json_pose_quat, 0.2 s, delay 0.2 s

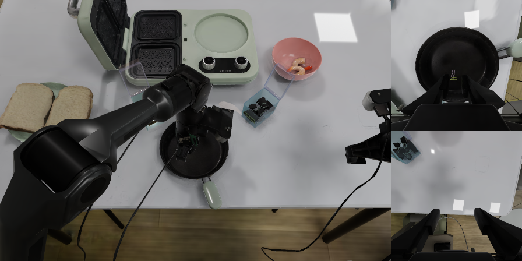R 251 -337 141, 22 -6 -97, 8 -99 8, 70. L 331 24 33, -2 2 -100, -98 21 3, 23. Camera 17 10 680, 47 0 -88, -1 -100 0
{"right": {"position": [0.251, -0.337, 0.141], "rotation": [0.036, 0.992, 0.044, 0.109], "gripper": 0.070}, "left": {"position": [0.331, 0.024, 0.033], "rotation": [0.001, 0.627, -0.779, -0.016], "gripper": 0.023}}

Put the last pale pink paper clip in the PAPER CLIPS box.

{"right": {"position": [0.251, -0.338, 0.141]}, "left": {"position": [0.331, 0.022, 0.016], "rotation": [-0.001, 0.631, -0.776, -0.010], "gripper": 0.024}}
